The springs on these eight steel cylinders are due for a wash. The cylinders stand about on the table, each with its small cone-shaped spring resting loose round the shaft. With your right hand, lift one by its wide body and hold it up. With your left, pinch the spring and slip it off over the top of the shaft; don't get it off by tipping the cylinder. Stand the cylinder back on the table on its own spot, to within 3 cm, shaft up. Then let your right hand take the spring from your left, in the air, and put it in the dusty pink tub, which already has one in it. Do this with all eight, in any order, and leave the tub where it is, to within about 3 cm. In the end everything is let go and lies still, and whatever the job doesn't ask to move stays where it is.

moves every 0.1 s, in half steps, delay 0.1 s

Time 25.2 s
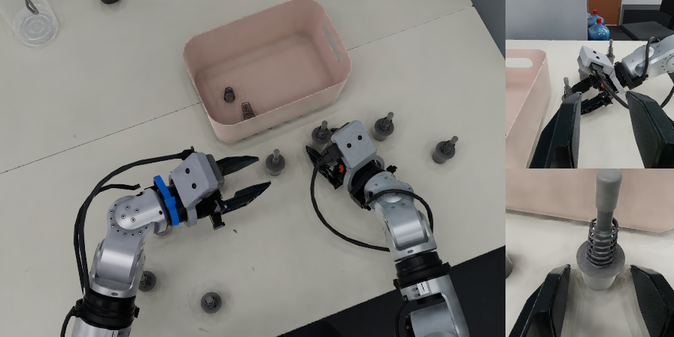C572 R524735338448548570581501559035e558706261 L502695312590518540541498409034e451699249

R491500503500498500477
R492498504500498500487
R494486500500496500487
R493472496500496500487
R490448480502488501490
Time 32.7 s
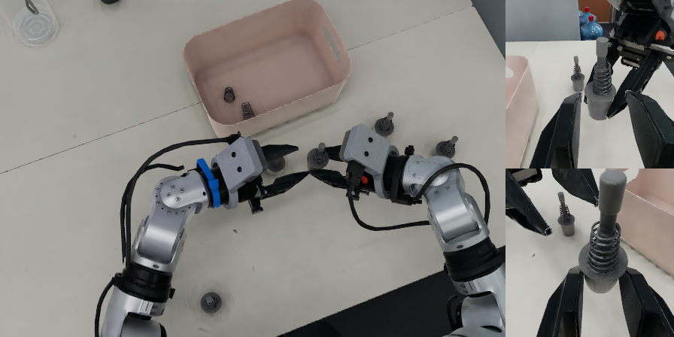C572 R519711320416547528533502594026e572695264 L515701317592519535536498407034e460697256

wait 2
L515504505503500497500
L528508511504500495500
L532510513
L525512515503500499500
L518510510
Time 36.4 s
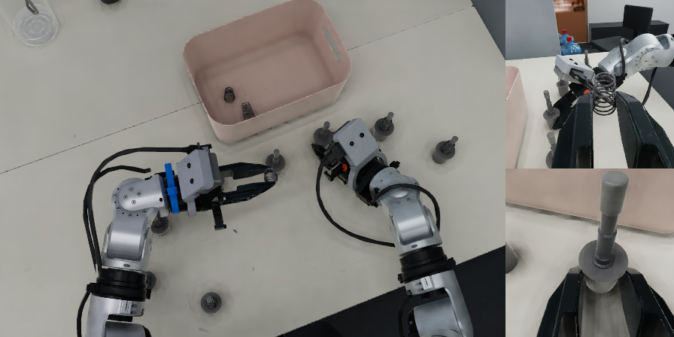C572 R524735338443549566576502565026e560705262 L505698311598506520520499402017e456697254

R492502497499498497528
R495492490499496497519
R501484484
R506464470504488501500
R507450460504482506500
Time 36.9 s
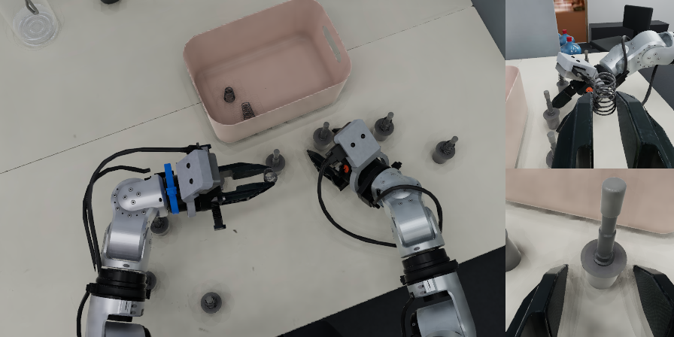C572 R525734336442550565575501566051e561705261 L505698311598506520520499402017e456697254

R495432452511466512500
R482424447514454515500
R466416444516442520500
R456412441517436525500
R451410439514434528473
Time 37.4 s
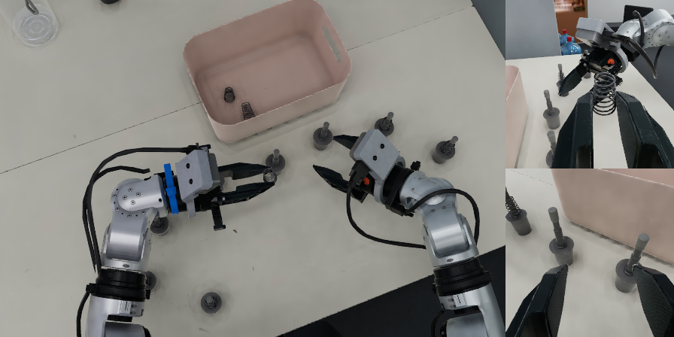C572 R522717324417536544547501588051e569701259 L505698311598506520520499402017e455698254

R448408440512434527473
R455414447507442523484
R460424451503448522500
R463442458498458518500
R463456465497466514500
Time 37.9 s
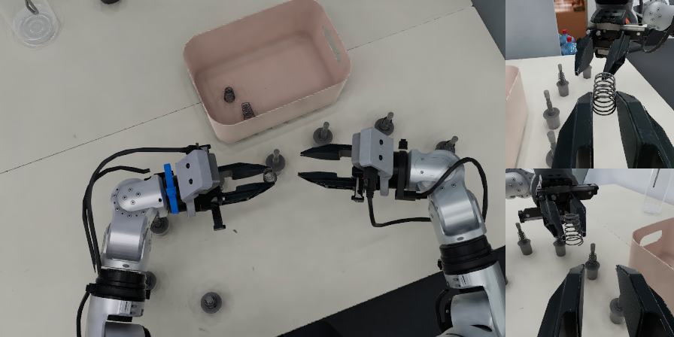C572 R512697314401516505505498600025e569698265 L505698311598506520520499402017e455698254

R468476477497478508500
R472490484496486505500
R482498492497494503500
R489500494
R494500498
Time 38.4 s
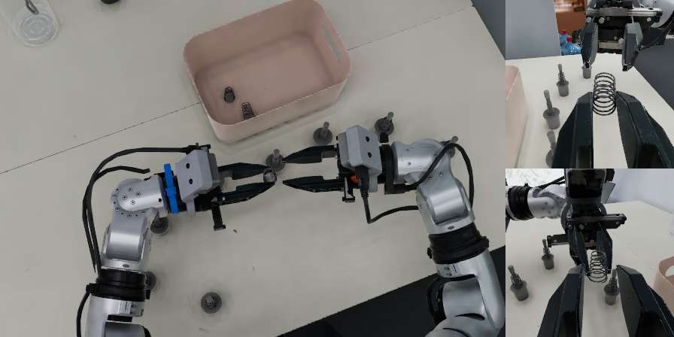C572 R507694310401513495495499600025e567697268 L505698311598506520520499402017e455698254

R494500498
R496500499
R496500499
hold
hold
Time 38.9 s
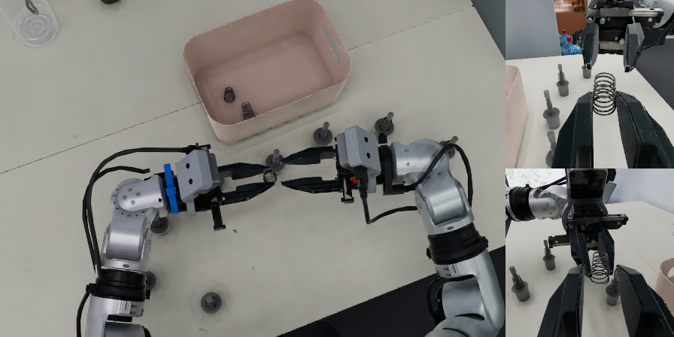C572 R507694310401512495495500600025e567697268 L505698311598506520520499402017e455698254

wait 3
R487502500499500496500
R477506499500500494500
R473508499500500494500
R477512501500500494500
R483510501
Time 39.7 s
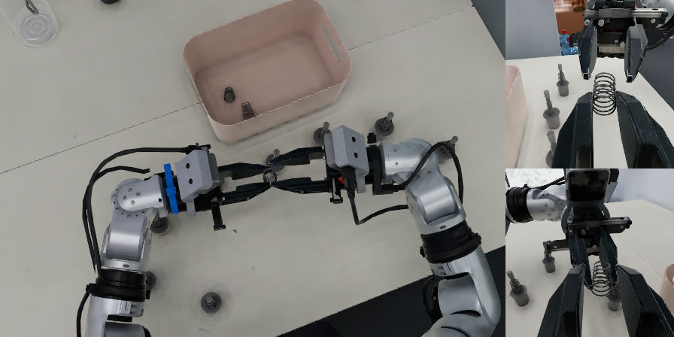C572 R502694310401514494494500600025e566697270 L505698311598506520520499402017e455698254

R489508501
R493506502
R493504502
R497504501501500498482
R502504501501500498482
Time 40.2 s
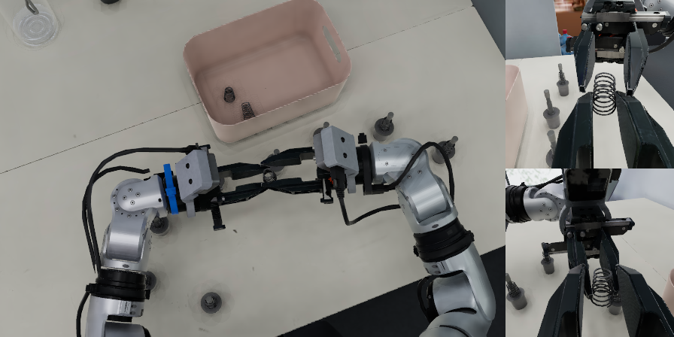C572 R500695310401515494494500600016e564698270 L505698310598506520520498402017e455698254

R502504501501500498491
R502504501501500498493
R502504501501500498493
R502504501501500498493
R502504501
R502504501
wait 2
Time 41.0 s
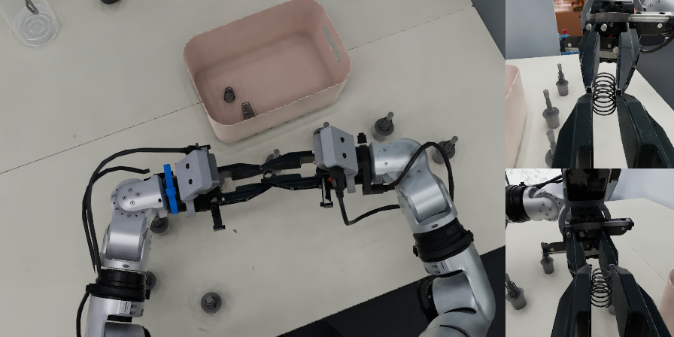C572 R500695310401515494494500600014e564698270 L505698310598506520520498402017e455698254

L500500500500500500518
L498500499500500500518
R506496513499508496490 L488498498500498500513
R511488523500512494490 L480498497499498502500
R506486551501526485490 L491498503497490508500
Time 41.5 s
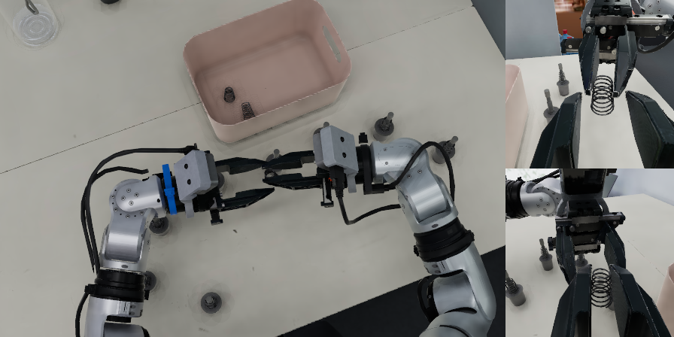C572 R502696311402519497497501600014e564697272 L503698311598506521521499402034e455698253

R499486571500538481490 L507500511496484513500
R490496592496552473490 L525500515495482515500
R487508603492558468490 L532506517494482517500
R486518605489562465490 L529508514494486513500
R489528602484564465490 L524506510497490509500
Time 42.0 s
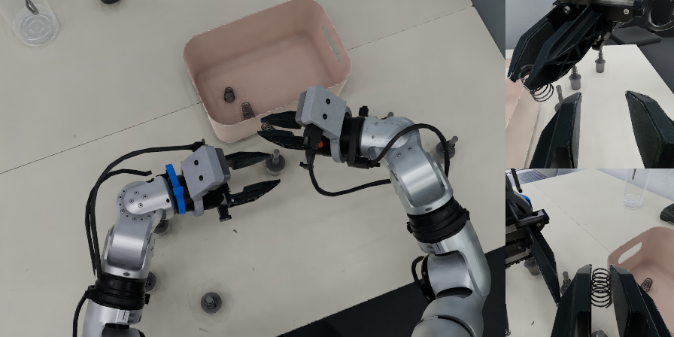C572 R499694331412537531533500594014e559692279 L507698313593515532533498406034e454698253

R495542591478566465490 L513504506498494506500
R501548585476568465490 L506502502
R508558570475568468490
R514564558474566470490
R517562544475560475490
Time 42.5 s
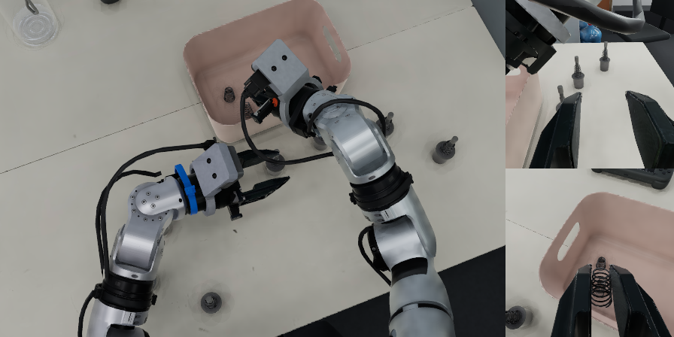C572 R497705347446563556574502568014e542687287 L509698314592517535535498406034e455698253

R517556537478554478490
R516550528484540484490
R511542523489530488490
R504524520496518492490
R495510515501510496490
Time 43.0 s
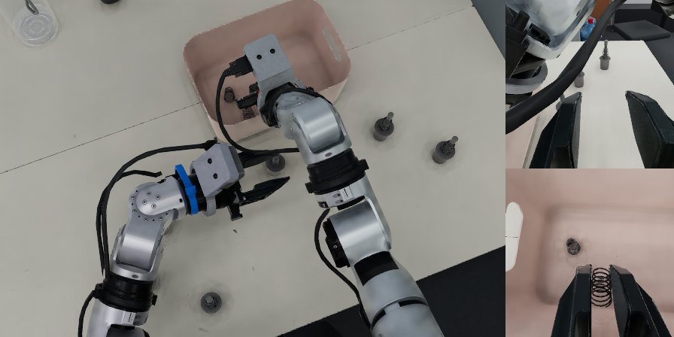C572 R499717352471577558590501543014e530683288 L509698314592518535535498406034e455698253

R496500511
R492490510506500500490
R491484508507498498535
R492484506505498497535
R497464508509498499525
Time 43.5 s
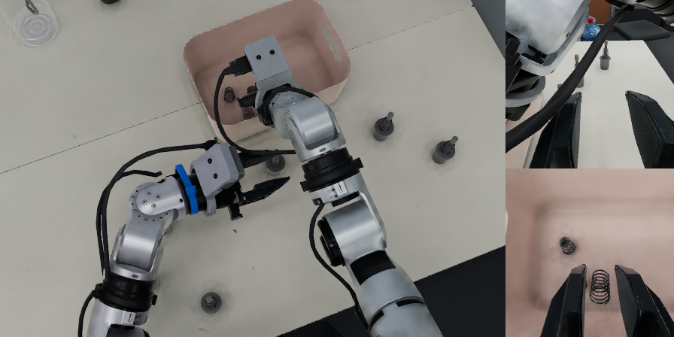C572 R500719353473577558592501540041e530683288 L509698314592518535535498406034e455698253

R504448508510498501507
R532432504520498504500
R558428503525500508500
R583422492533502513500
R594418483541502516500
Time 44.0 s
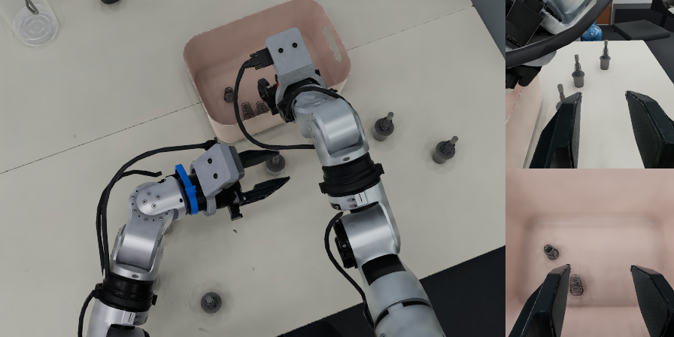C572 R511709354472568567592500538048e537689285 L509698314592518535535498406034e455698253

R605438464539506515500
R603454450535508514500
R601490437526512511500
R603518433519518506500
R590540439514520503500
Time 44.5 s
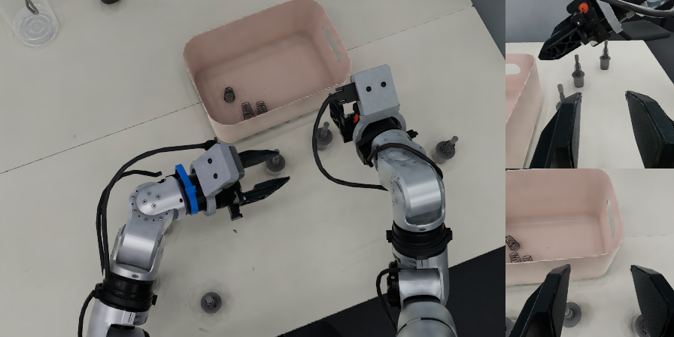C572 R537708342476553582596500528048e553702271 L509698314592518535535498406034e455698253

R575548447512518502500e539536397
R559550463510516501500e529522413
R544548475508512503500
R524538491506508502500
R513538498
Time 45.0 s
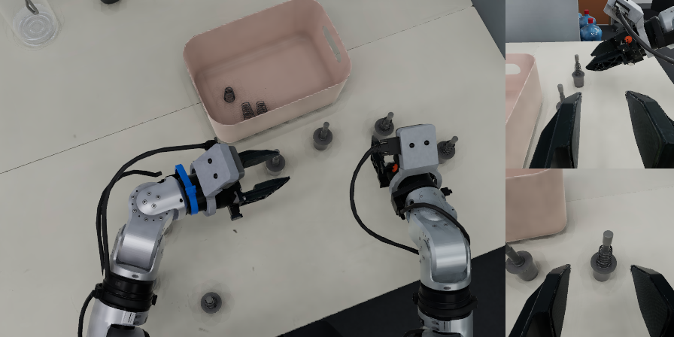C572 R549719333485549586599501517048e560708254 L509698314592518535535498406034e455698253

R506524500
R505514497
R503506497
R501504496
R501504496
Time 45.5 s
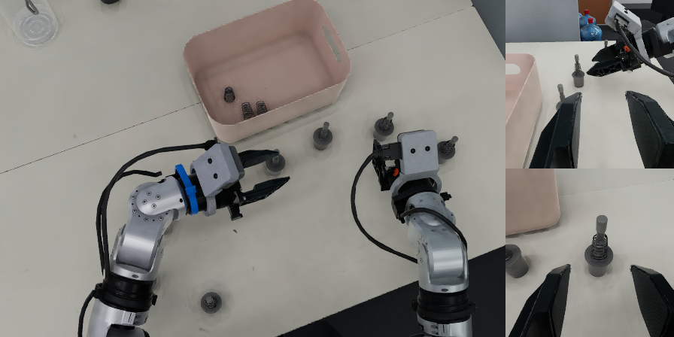C572 R550723334486548586599501516048e560709251 L509698314592518535535498406034e455698253

R501504496
R501504496
hold
hold
hold
hold
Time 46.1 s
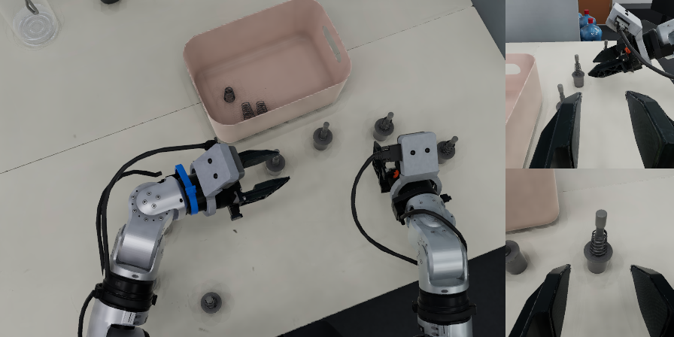C572 R551723333486549586599500516048e560709251 L509698314592518535535498406034e455698253

R499510510
R498520518
R496538530
R494546538
R494544536
R496538530
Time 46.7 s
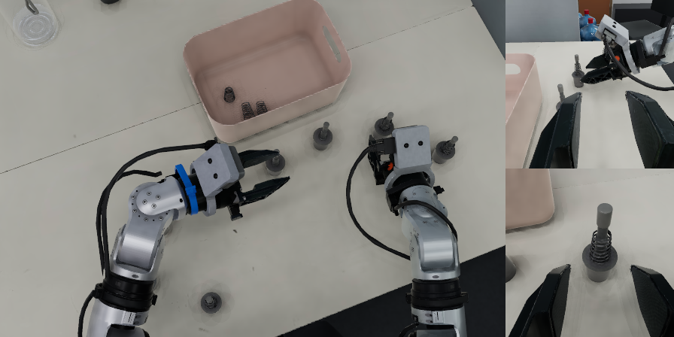C572 R550730339486548586599500515048e558709254 L509698314592518535535498406034e455698253

R495528521
R497520516
R496512511
R497506509
R496502507501500503464
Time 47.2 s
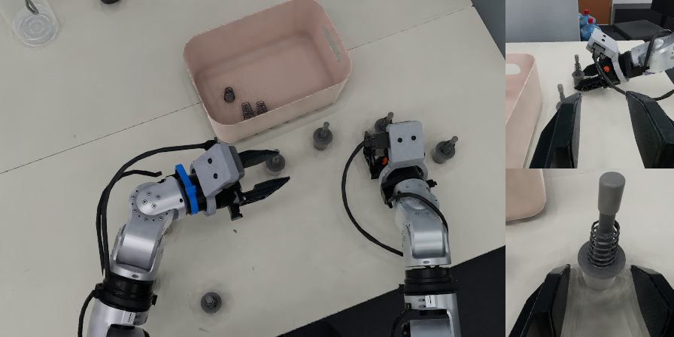C572 R550735342487549586599500515048e557709257 L509698314592518535535498406034e455698253

R496502507501500503464
R496500505502500501477
R498498506500500500487
R496486501500496500487
R490476499500494500487
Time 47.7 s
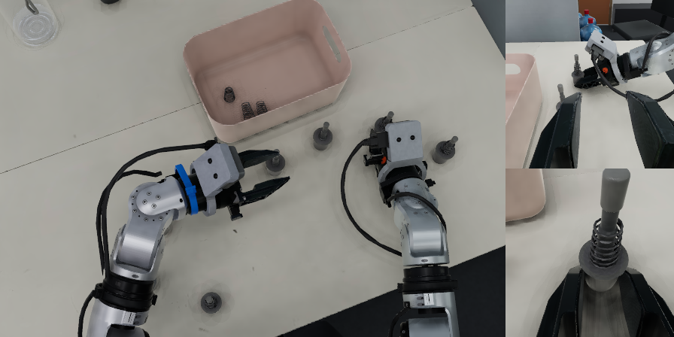C572 R549735342487549586599500515026e557708257 L509698314592518535535498406034e455698253

R477458488502484501490
R464446482504474501490
R444442466503458503490
R427442454501448503490
R413438444501440503490
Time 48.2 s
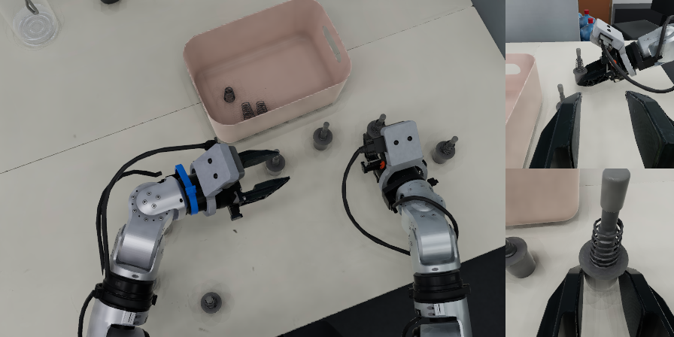C572 R542727336469549581593500536026e562707255 L509698314592518535535498406034e455698253

R407434439501434503490
R412438441501438504490
R422446444501444504490
R438456452499454504490 L516508508
R449460462501462503490 L531516515
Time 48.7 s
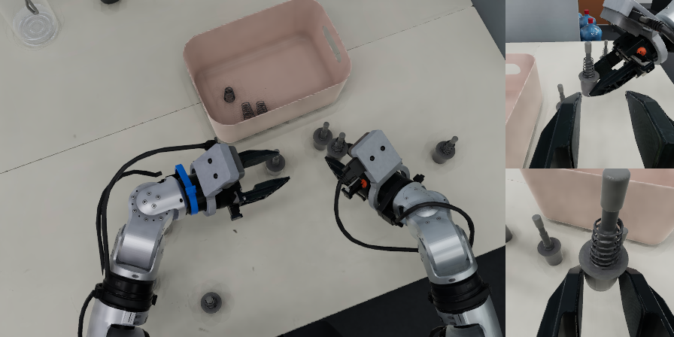C572 R525716324436549560569501573026e569702256 L509698314592518534535498406034e456698254

R464468475501472503490 L534520518
R474476483501480503490 L528518516
R487484494501490503490 L516512510
R494488500 L504508506
R499490504 L499504502
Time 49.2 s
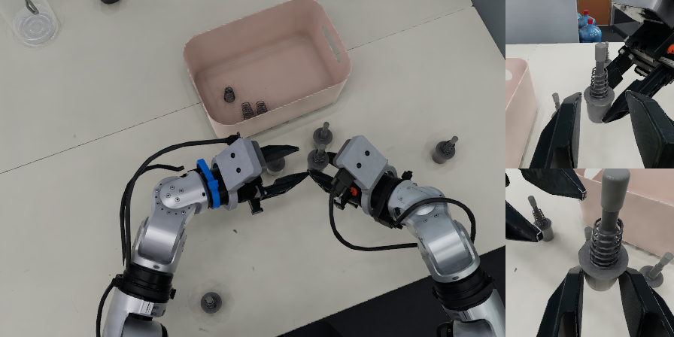C572 R519712320428549550558502581026e570700258 L515700317592517534535498406034e460698256

R501490504 L499504502
R501490504
R501490504 L497504501
R503492505
R503494503
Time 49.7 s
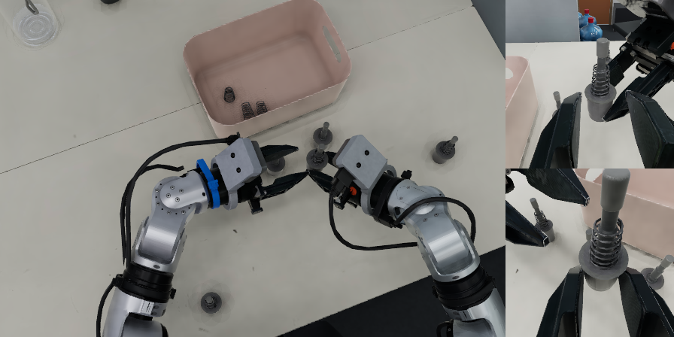C572 R519711320428548550558502582026e570700258 L515701317592518535535499406034e460698256

R501496503
hold
hold
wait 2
L515502507501500503500
L527506513
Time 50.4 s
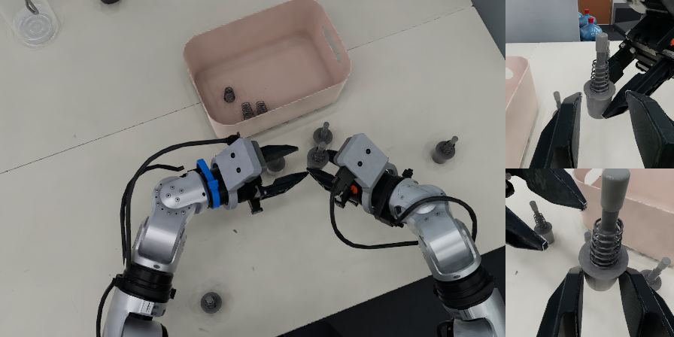C572 R519711320428547550558501582026e570700259 L516701317592518535535499407034e461698256

L533508515
L529510514501500503500
L520508511
L515506507
L509502503501500503475
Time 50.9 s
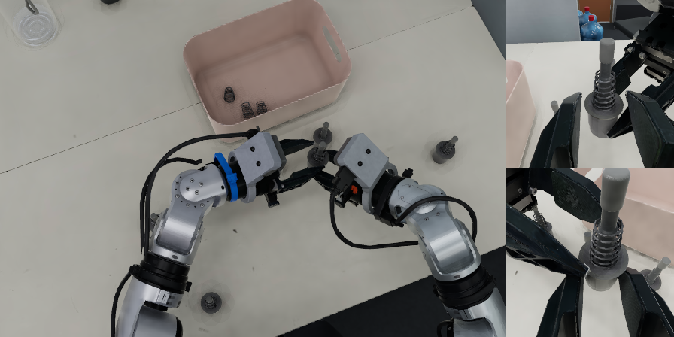C572 R519711320428548550558502582026e570700259 L521703320592519535536500407034e465696258

L508500503499500502475
L504500501500500500487
L504498501500500500492
L503488499500500500492
L504476499500500500493
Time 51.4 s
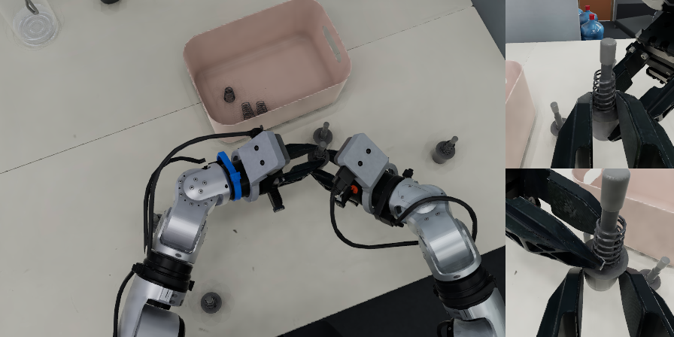C572 R519711320428548550558501581026e570700259 L522703320591520535536500407017e465696259

L504456499
L504438499
L503428499
R499504497 L503428499
L503444499
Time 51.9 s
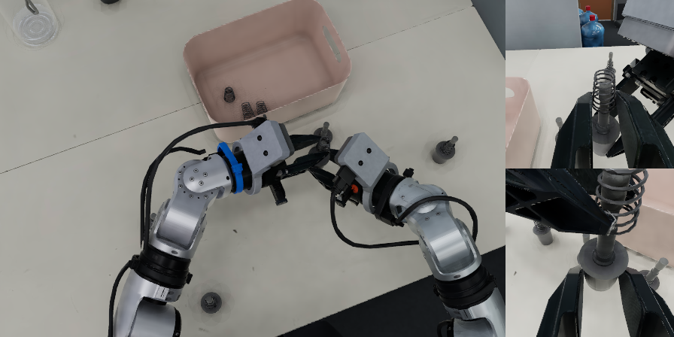C572 R519711320428547550558501582026e570700259 L523692320591521535536501407017e464693261

L501460498
R510508508500508500490 L485472493
R519512513500514500490 L468476487
R535524527501528498490 L445486475501504496490
R551530538501538496490 L434498465501508492490
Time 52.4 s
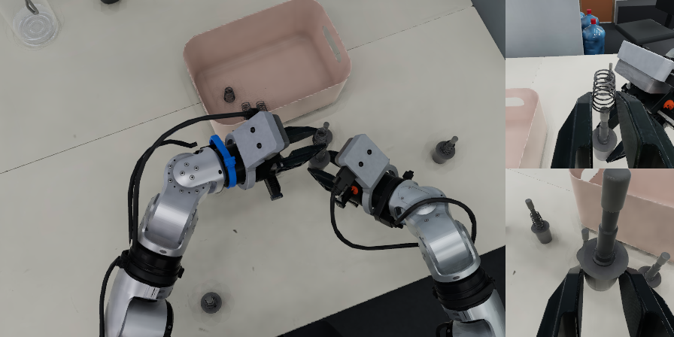C572 R521712321430548553561503579026e570701258 L519687319591521535536501407017e462691261

R568542550501550496490 L445522463503514486490
R581550559501558496490 L465536465504520480490
R588556563499564496490 L485544476504520480490
R591556562499564496490 L492548485503516484490
R579548554499556496490 L499540491503512491490
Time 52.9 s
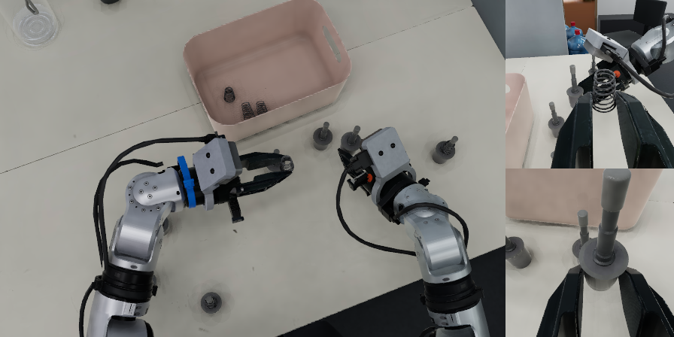C572 R537725333460550577589502545026e564706255 L510695312597510524525498403017e456697255

R571540547502550494490 L503530492503508492490
R553534537502538494490 L501516496
R541532529501530496490 L499508497
R527528520501518496490
R517524512501512496490
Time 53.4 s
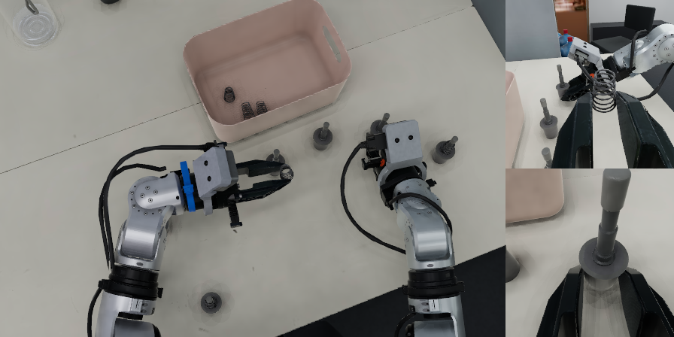C572 R548734340484552584598501518026e558708256 L510698312598506521521499402017e458698255

R508514509503506497490
R500506506
R497504503
R497504501
R496502501499498497528
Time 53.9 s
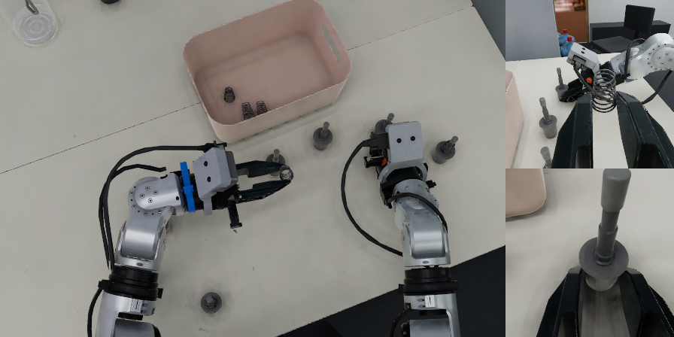C572 R549736341487550586599500515026e557709257 L510698311598506521521499402017e458698255

R496502499499498497528
R497494491499498497519
R497484484501496498500
R491470470503486499500
R485458457506476500500
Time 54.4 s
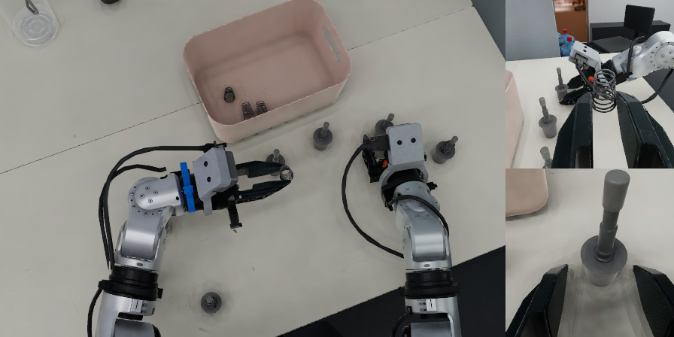C572 R550734339486550585598499517051e559708254 L510699311598506521521498402017e458698255

R472446451511460504500
R460442449515448507500
R449438451516436510500
R441436451519430513500
R437434454518428515500
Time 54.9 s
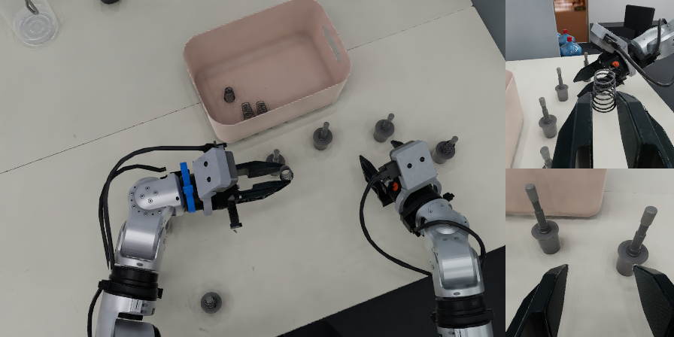C572 R542722328451541577584499554051e568705248 L510699311598506521521498402017e458698255

R437436456516428516500
R438436458511428516473
R437436460511428516473
R437436460509428518484
R440438459504430518500
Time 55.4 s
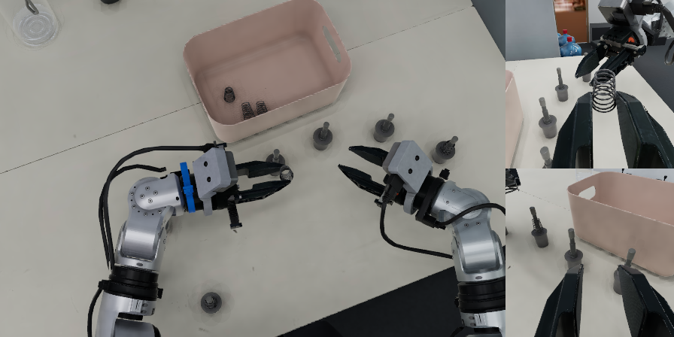C572 R527707320412525541542498591025e572700254 L510698311598506521521498402017e458698255

R448444459501438517500
R454450461499444516500
R460462468498454512500
R463468473497462509500
R470482482496476507500
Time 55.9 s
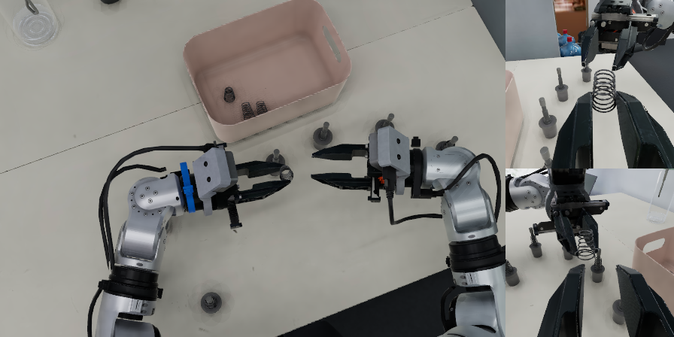C572 R515695312401514501501498600025e570697265 L510698311598506521521498402017e458698255

R474490489496486505500
R485496495497496503500e504490508
R492498497e508490503
hold
R499496502
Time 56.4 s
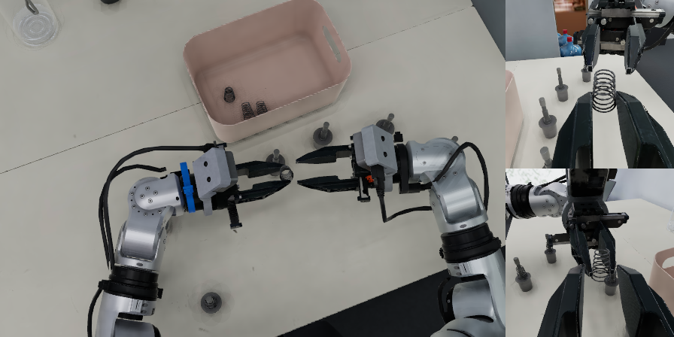C572 R512694311401513495494499600025e570695268 L510698311598506521521498402017e458698255

R503496503
R503496503
R503498503
hold
hold
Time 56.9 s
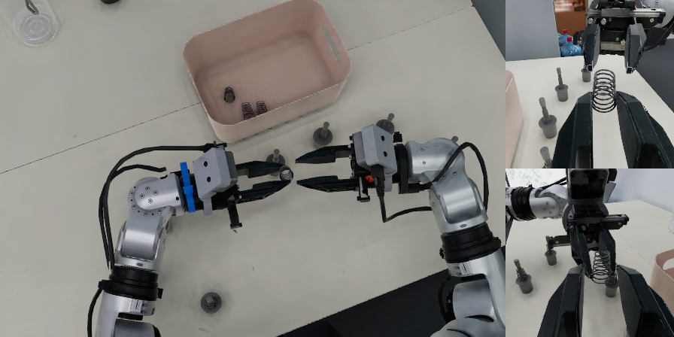C572 R512694311401512495495500600025e570695268 L510698311598506521521498402017e458698255

hold
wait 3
R496500499501500492500
R490500499499500485500
R482502498500498481500
R478506497498498480500
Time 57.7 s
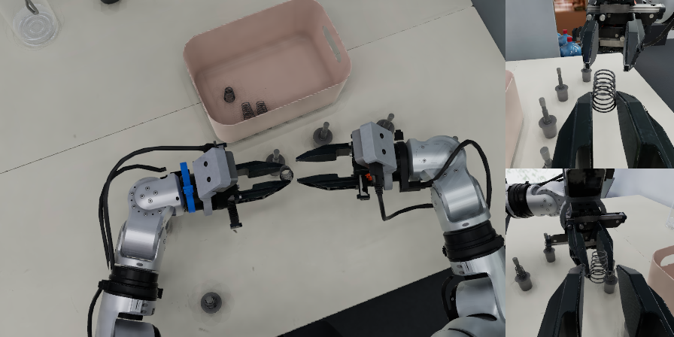C572 R511694311402518495495500600025e571694269 L510698311598506521521498402017e458698255

R477510499499498483500
R480510497499500485500
R484510499501500492500
R488508498500500494500
R491504501
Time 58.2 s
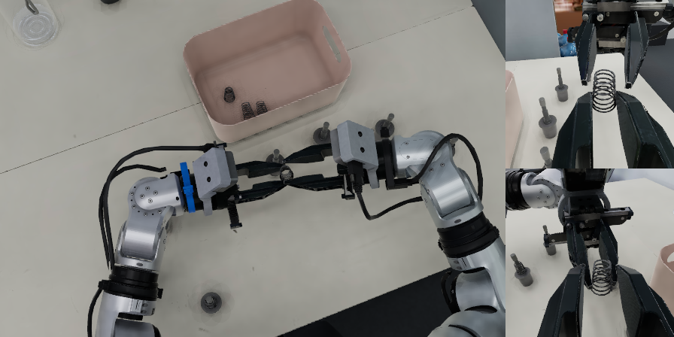C572 R508695311404526495495501600025e570692271 L510698311598506521521498402017e458698255

R490504499
R494502500501500498482
R498502499503500499482
R498502499502500501491
R498500499502498501493
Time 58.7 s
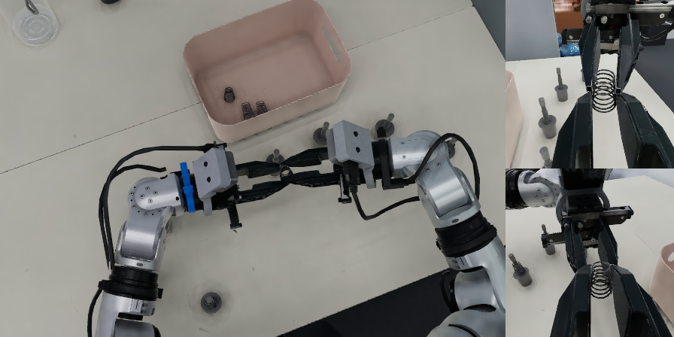C572 R507695311404527495495502600015e570692271 L510699311598506521521498402017e458698254

R498500499502500501493 L499500502500500500518
R498500499500500500493 L497500501500500500518
R504496512501506496490 L487500496499498502512
R511490523500510494490 L477496492
R507490553500524487490 L484494486497492508500
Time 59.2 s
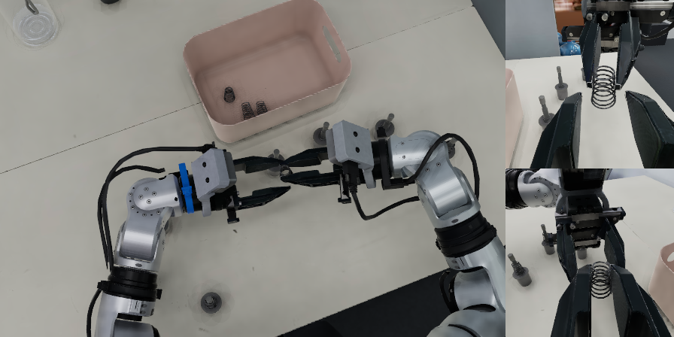C572 R507695312404529497497501600014e569691273 L509699311597507521521498402033e457699253

R502494577499536483490 L495494484496484511500
R493506597496550475490 L512494483497482514500
R490516606491558472490 L522494484497484514500
R488526610487562468490 L520498490498488512500
R490534606483564469490 L515502492496490511500
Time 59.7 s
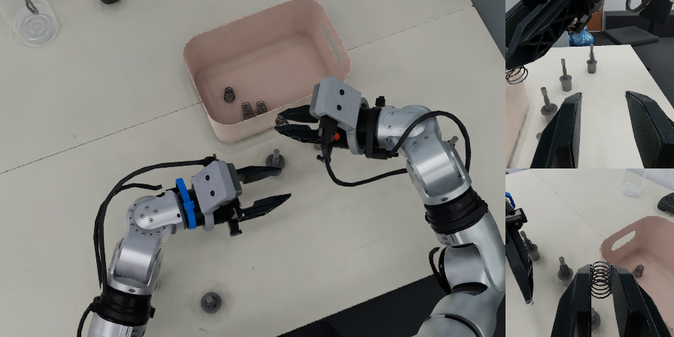C572 R504693332414543528531500595014e563686280 L510697308594515532532498405033e454701249

R497546596481566468490 L507504498497494508500
R502554587479568470490 L503504499
R509564573476566471490 L498504499
R515568562476564471490 L498504499
R518568546479558476490 L497504501
